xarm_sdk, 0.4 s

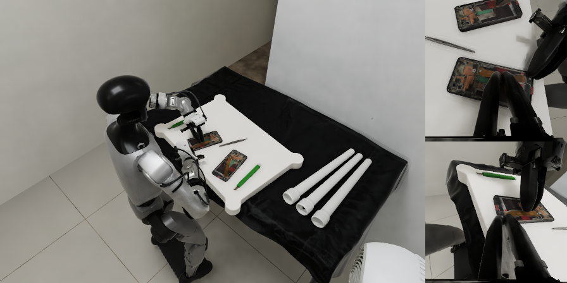R 230 63 56, 48 79 -38, 87 -38 31, 0. L 295 74 68, 2 -67 -74, -100 -2 0, 0. Camera -189 -674 1015, 40 55 -73, 81 -59 0
right.set_servo_cartesian([229.9, 63.1, 55.8, 140.3, -60.7, 102.2])
right.set_gripper_position(0)
left.set_servo_cartesian([295.2, 74.5, 68.2, -179.8, -42.3, -88.7])
left.set_gripper_position(0)

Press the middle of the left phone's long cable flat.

right.set_servo_cartesian([230.4, 60.5, 52.3, 142.2, -59.6, 100.2])
left.set_servo_cartesian([295.8, 78.9, 60.5, -180.3, -42.0, -88.3])
